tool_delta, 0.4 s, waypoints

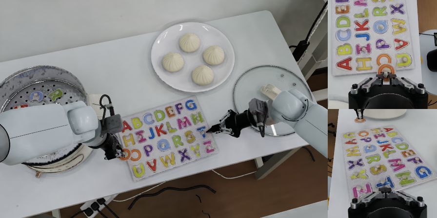R 153 1057 399, -72 70 -1, -2 -1 100, 0. L -134 1013 308, 25 97 2, 25 -4 -97, 8. Camera 1071, 0 91 42, 100 0 0

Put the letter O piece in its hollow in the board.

R497498501500499500500 L513494502486498554492
